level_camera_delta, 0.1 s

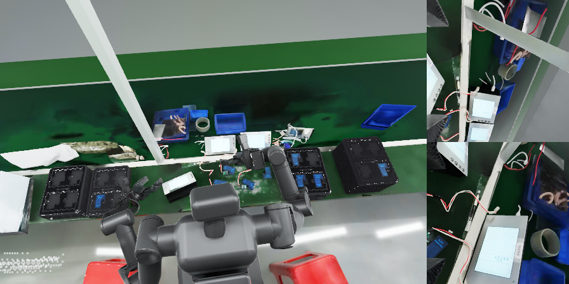R 52 1227 564, -56 75 36, 79 35 50, 108. L -330 1228 457, 49 39 78, 83 -50 -26, 108. Camera 1409, -2 88 48, 100 2 0

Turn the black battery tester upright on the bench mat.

R480503497496497502500 L502506499495500498500
